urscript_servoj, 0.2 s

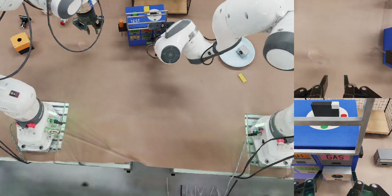R joints 61 29 -5 -116 -87 150 128, 415 1 75, 69 10 -72, 14 -99 0, 56. L joints -13 -5 -16 -147 -4 143 -34, 390 309 142, 0 0 -100, 15 -99 0, 29. Camera -250 19 1061, 34 2 -94, 6 -100 0
servoj([1.0687, 0.5068, -0.0818, -2.0217, -1.5233, 2.6264, 2.2260]) # right
rq_move(85) # right
servoj([-0.2299, -0.0825, -0.2721, -2.5616, -0.0639, 2.4994, -0.5972]) # left
rq_move(165) # left

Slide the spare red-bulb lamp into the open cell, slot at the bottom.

servoj([1.0749, 0.5041, -0.0834, -2.0262, -1.5148, 2.6193, 2.2293]) # right
rq_move(40) # right
rq_move(164) # left
